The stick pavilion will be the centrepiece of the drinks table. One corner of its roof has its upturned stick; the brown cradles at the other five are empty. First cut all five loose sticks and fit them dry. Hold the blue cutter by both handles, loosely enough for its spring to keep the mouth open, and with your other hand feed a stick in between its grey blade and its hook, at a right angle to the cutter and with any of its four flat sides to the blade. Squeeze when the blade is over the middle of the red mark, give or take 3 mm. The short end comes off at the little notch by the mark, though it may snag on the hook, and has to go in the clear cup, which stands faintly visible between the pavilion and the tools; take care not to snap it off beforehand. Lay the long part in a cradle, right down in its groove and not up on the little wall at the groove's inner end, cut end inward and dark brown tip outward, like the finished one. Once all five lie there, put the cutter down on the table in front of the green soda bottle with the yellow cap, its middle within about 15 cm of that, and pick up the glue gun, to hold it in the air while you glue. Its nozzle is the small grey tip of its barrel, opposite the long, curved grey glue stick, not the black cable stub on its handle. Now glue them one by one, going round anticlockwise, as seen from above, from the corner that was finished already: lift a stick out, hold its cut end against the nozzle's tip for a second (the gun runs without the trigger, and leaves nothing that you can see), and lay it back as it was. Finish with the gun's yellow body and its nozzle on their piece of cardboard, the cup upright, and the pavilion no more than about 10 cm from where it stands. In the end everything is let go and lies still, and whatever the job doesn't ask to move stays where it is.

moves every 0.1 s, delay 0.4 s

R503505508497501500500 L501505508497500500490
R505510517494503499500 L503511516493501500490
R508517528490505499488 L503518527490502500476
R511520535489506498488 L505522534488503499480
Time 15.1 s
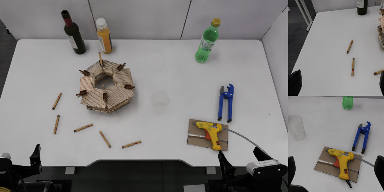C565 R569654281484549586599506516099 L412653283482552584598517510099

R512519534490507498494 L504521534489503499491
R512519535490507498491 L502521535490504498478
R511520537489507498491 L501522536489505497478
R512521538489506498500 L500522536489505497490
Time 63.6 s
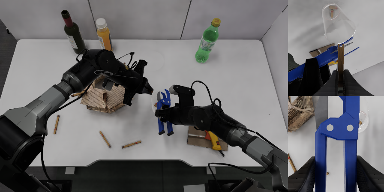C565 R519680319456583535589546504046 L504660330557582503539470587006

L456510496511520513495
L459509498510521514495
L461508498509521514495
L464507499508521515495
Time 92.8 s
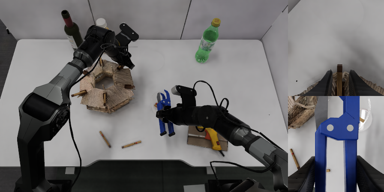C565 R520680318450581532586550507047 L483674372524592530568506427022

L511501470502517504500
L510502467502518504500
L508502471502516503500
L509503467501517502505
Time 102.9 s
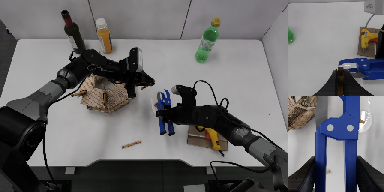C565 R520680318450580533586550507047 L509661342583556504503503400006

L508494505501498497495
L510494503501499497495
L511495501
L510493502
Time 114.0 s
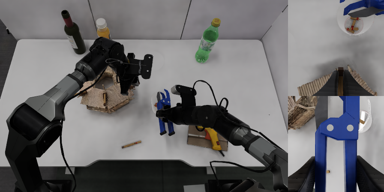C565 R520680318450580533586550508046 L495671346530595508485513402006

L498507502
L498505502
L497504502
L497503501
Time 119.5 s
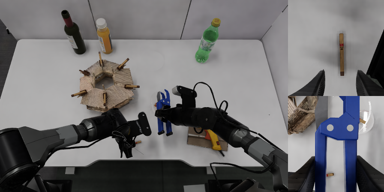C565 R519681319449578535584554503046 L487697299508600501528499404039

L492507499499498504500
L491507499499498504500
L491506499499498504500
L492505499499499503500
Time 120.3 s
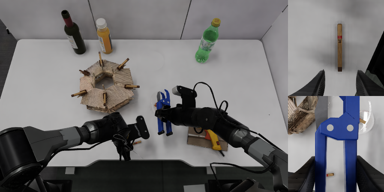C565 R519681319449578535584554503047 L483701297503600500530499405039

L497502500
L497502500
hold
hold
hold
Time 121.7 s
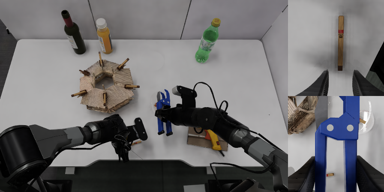C565 R519681319449578535584554503047 L481705296500600499532499405029

L503508501
L503507501
L503504501
L503501501
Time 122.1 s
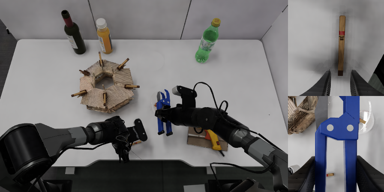C565 R519681319449578535584554503047 L481709296500600499533499406025

L502500500
L502500500
hold
hold
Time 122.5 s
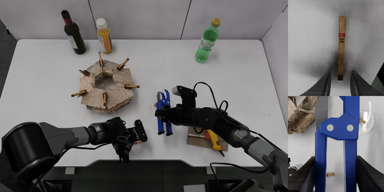C565 R519681319449578535584554503047 L481711296500600499533499406025

hold
hold
hold
L500500500500500500476
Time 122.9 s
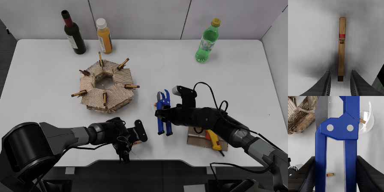C565 R519681319449578535584554503047 L481711296501600500533500406025

L500500500500500500476
L500500500500500500491
L500500500500500500495
L500500500500500500495
L500500500500500500495
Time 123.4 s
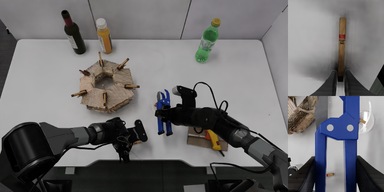C565 R519681319449578535584554503047 L481711296501600500533500406008

L500491501
L500483501500499499495
L501480503498494498495
L503481504497489496495
L506482505495483494495
L508482506493479493495
L510482507492477492495
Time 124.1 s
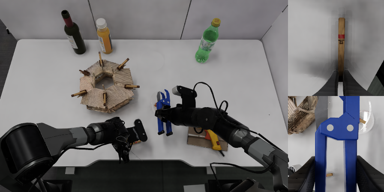C565 R519681319449578535584554503047 L481709296501600500533500406006

L511482507492477491495
L513481507492477491495
L513481507491478490495
L514480508491478490495
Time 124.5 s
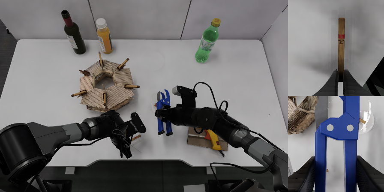C565 R519681319449578535584554503047 L482704298507600496549493413006

L515480509490478490495
L516479510490478490495
L517479510490478490495
L517478511489478490495
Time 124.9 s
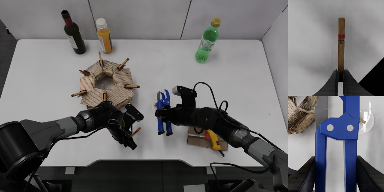C565 R519681319449578535584554503047 L485701300517598490569481430006

L518477512489479490495
L518476513488479490495
L518476513488479490495
L518476514487479491495
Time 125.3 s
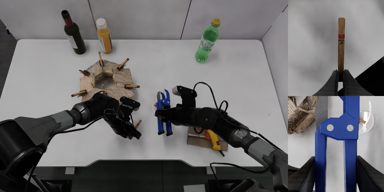C565 R519681319449578535584554503047 L489696304529595486581468451006

L519476514486480492495
L519474516485480492495
L518473516485480492495
L517473517485480493495
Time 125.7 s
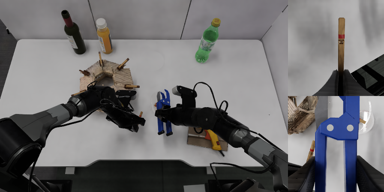C565 R519681319449578535584554503047 L494689308542589484586455477006

L516473517484481494495
L515473518484481494495
L515473518484481494495
L514474519484480494495
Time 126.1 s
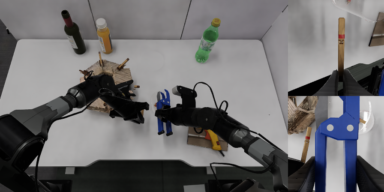C565 R519681319449578535584554503047 L499682314552584483585448504006

L514475519484480495495
L514476520484481495495
L514477520484481495495
L513479521484481494495
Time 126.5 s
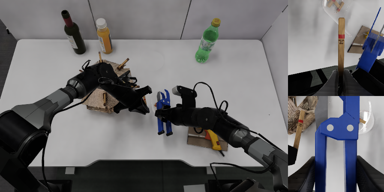C565 R519681319449578535584554503047 L503675320560578483578447532006

L513480521484481494495
L513482521484481494495
L514483521484482494495
L514485521484482494495
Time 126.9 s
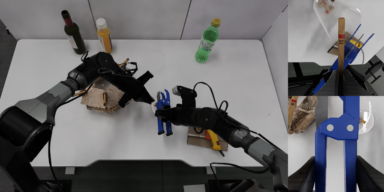C565 R519681319449578535584554503047 L508669327567573485566452558006

L514487522484482493495
L514490522483482493495
L515491524484481493495
L516494524484481493495
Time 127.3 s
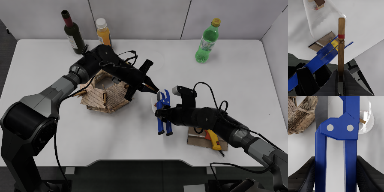C565 R519681319449578535584554503047 L512665334573568489549461578006

L517495524484481493495
L517499523484481493495
L517502522485481493495
L512500516490487494495
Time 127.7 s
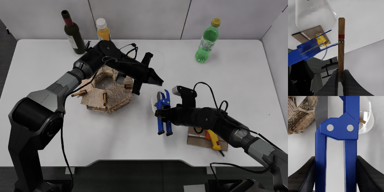C565 R519681319449578535584554503047 L516664341577563492529475592006

L512500512492489495495
L513500509492490495495
L511499506493492496495
L510496498496496497495
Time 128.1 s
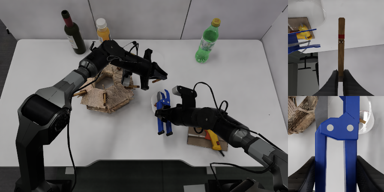C565 R519681319449578535584554503047 L520666348581559499507491599006

L507494492499499497495
L506494488
L506491487
L506489489502501497495
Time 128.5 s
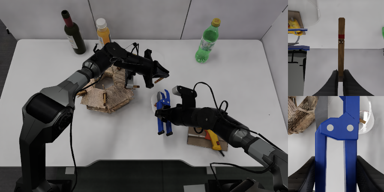C565 R519681319449578535584554503047 L522668351582557504496499600006

L506488489502501497495
L505489490502501498495
L505489493502501498495
L505489495502501498495
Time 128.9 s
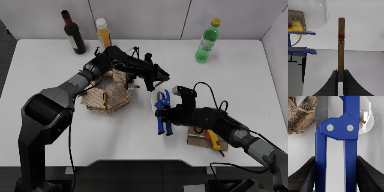C565 R519681319449578535584554503047 L523670349582557503495502600006

L504489496502501498495
L504489496501501498495
L504490497501501497495
L504490497502501498495
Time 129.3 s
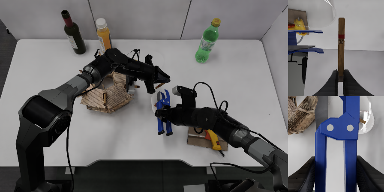C565 R519681319449578535584554503047 L523669347582557503495502600006

L504491498
L503494498
L501497499
hold
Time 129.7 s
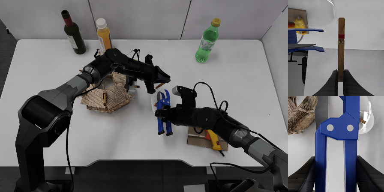C565 R519681319449578535584554503047 L523669346582556504495501600006

hold
hold
hold
L500501500500499499495
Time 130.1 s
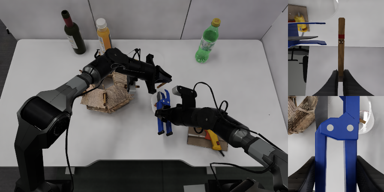C565 R519681319449578535584554503047 L524667346583555504495500600006

L500501499500498498495
L501502497500498498495
L501501494
L502500491
L502500488
L502500487
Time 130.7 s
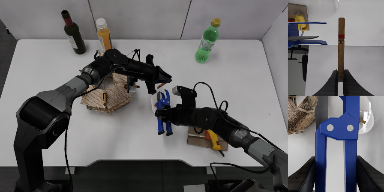C565 R519681319449578535584554503047 L524667345584554505494500600006

L502501487
L501500490
L502501491
L502501492
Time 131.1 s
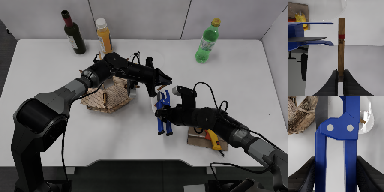C565 R519681319449578535584554503047 L524667343584554506493500600006

L502501491
L502502492
L503501492
L502501495
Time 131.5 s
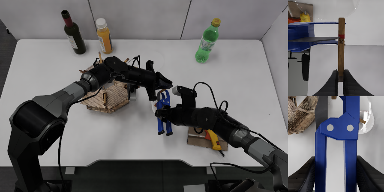C565 R519681319449578535584554503047 L525667340584554506493500600006

L502501497
hold
hold
hold
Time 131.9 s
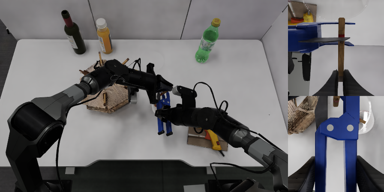C565 R519681319449578535584554503047 L525667337584554506493500600006

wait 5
R500500500500500500480
R500500500500500500480
R500500500500500500489
hold
R499499501
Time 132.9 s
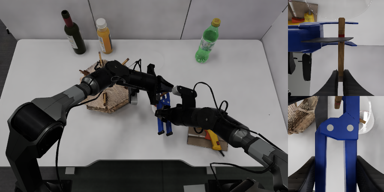C565 R519681319449578535584554503042 L526667337584554506493500600006

R499499501
R499499501501499499516
R499499500501499499516
R499499501500500500508
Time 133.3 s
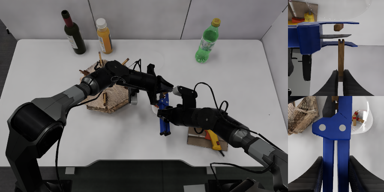C565 R519681319449578535584554502030 L525667337584554506493500600006

hold
hold
hold
hold
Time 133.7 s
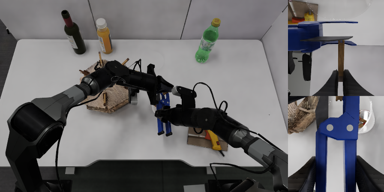C565 R518681318449578535584554504046 L526667337584554506493500600006

hold
hold
hold
L502495503
L504490506
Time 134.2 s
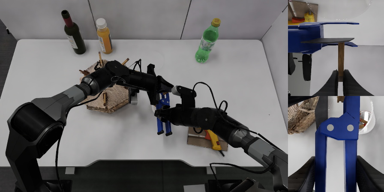C565 R518680319449578536584554504047 L526667337584554506493500600006

L501487509505502500495
L496489510509505501495
L490493510514509503495
L487494510518511504495
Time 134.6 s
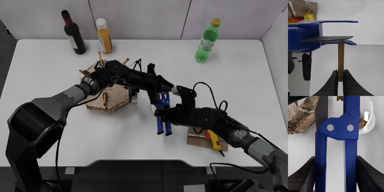C565 R518680319449578536584554503047 L526666337584553507493499600006

L484496511520512506495
L484497510521513506495
L485497509521514506495
L485497508521514506495
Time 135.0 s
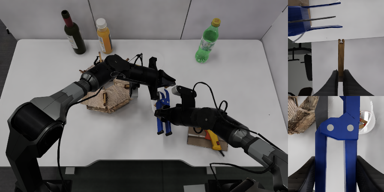C565 R518680319449578536584554503047 L526662340585552508498488599006

L486498507521514507495
L486500507521514507495
L486500507521514507495
L486501507521514507495
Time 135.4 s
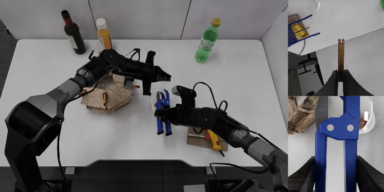C565 R518680319449578535584554503047 L522661343583555508513466593006

L486501506521514507495
L486502506521515508495
L485501507521515508495
L485501507521515508495
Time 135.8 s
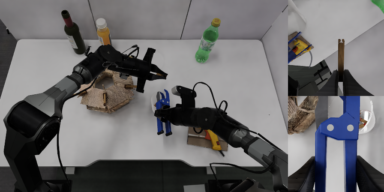C565 R518680319449578535584554503047 L518661346581558509529447580006

L484502507520515509495
L484503507520515509495
L483503508520515509495
L482503508520514509495
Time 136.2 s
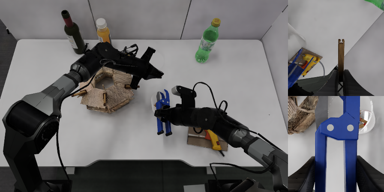C565 R518680319449578535584554503047 L515661347578561509545434560006

L481503509520514510495
L480502509520515510495
L479500510520515511495
L478500511519515511495
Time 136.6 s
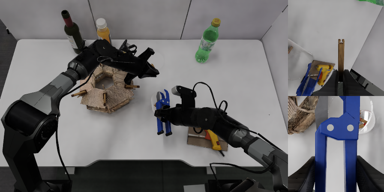C565 R518680319449578535584554503047 L511662350575566510559428536006

L477499511519515511495
L476499512519515512495
L474499512519514512495
L472499512519514513495
